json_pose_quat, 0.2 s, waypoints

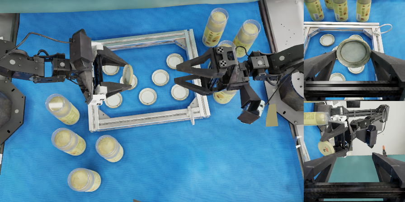R -20 -88 251, -5 100 1, 0 -1 100, 62. L 29 48 169, 6 -90 -43, -100 -8 2, 55. Camera -255 -12 784, 32 -1 -95, -6 -100 -1
{"right": {"position": [-0.020, -0.088, 0.251], "rotation": [0.018, 0.016, -0.702, -0.712], "gripper": 0.062}, "left": {"position": [0.029, 0.048, 0.169], "rotation": [0.367, 0.625, -0.571, 0.386], "gripper": 0.055}}

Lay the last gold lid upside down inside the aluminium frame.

{"right": {"position": [-0.048, -0.109, 0.244], "rotation": [0.045, 0.048, -0.701, -0.710], "gripper": 0.063}, "left": {"position": [0.058, 0.040, 0.140], "rotation": [0.295, 0.680, -0.582, 0.335], "gripper": 0.041}}
